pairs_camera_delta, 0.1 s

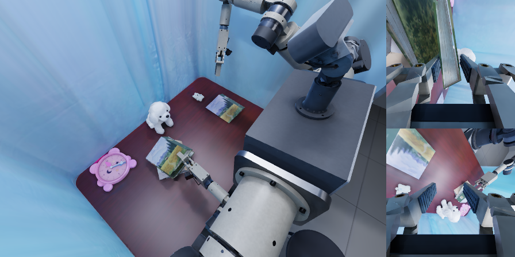R 119 -272 802, -8 90 42, -5 42 -91, 49. L -55 134 763, -63 -44 64, -26 -66 -70, 33. Camera 821, 0 -56 -83

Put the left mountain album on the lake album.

R: position x=+9 y=-3 z=+58 rotation rx=+8.2 ry=+9.8 rz=+2.0 grip=-15 | L: position x=+0 y=+0 z=+0 rotation rx=-0.5 ry=+0.0 rz=+0.0 grip=+8
